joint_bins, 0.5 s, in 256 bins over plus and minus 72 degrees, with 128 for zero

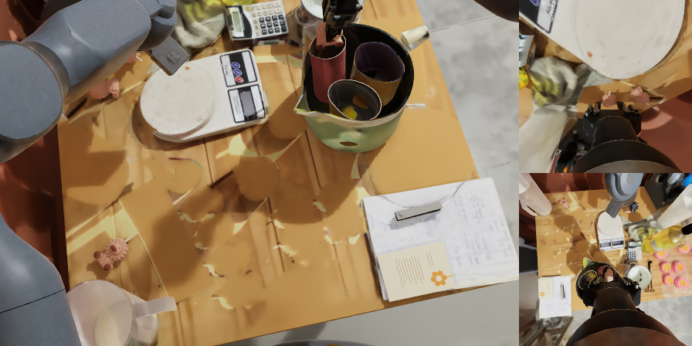R joints -117 -83 78 60 63 -25 -70, 590 5 205, 2 15 -99, 99 13 4, 26. L joints 130 73 -47 -64 -19 5 43, 688 401 16, 35 46 -82, -80 60 0, 49. Camera 145 1 856, 32 14 -94, 5 -99 -13

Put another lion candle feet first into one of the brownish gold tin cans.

131 132 131 139 124 127 136 100 119 127 125 124 127 123 135 54
